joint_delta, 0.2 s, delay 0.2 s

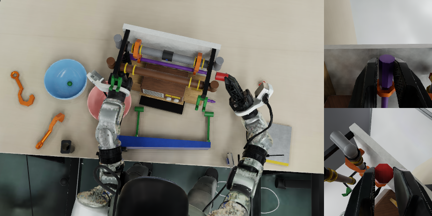R joints -44 -23 -16 51 58 31 74, 387 -140 162, 58 64 50, 70 -7 -71, 21. L joints -30 -3 19 -8 -86 16 26, 416 140 162, 100 -8 2, -2 0 100, 17. Camera 77 -5 940, 26 3 -97, 13 -99 0

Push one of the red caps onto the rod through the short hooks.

R500500500500500500500488 L502500495500499500499485
